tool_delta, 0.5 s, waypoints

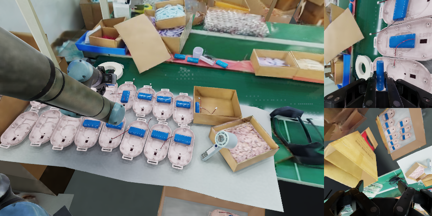R 417 322 -88, 35 87 34, -73 2 68, 87. L -268 672 746, 2 76 65, -2 65 -76, 19. Camera 749, 0 75 66, 100 -1 0

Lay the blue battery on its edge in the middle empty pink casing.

L495513512500500500481
